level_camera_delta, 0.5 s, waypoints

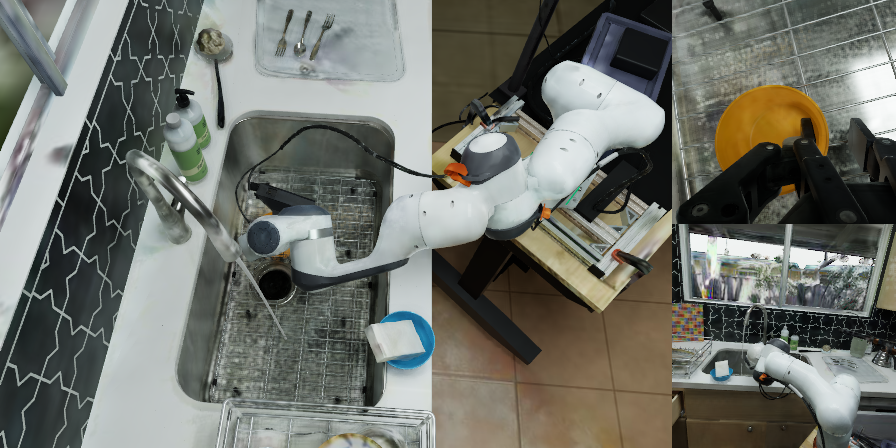R -129 1285 653, 5 87 50, 94 13 -31, 31. Camera 1346, 0 89 46, 100 0 0

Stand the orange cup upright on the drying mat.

R494502498498499502469
